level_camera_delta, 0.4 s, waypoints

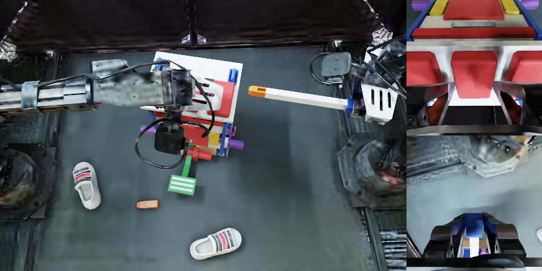R 317 606 322, -7 100 2, -21 1 -98, 23. L -34 581 352, 10 86 49, -98 1 19, 47. Camera 837, -1 92 39, 100 1 0

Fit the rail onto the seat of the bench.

R496500500500500501477 L497520513503496501456
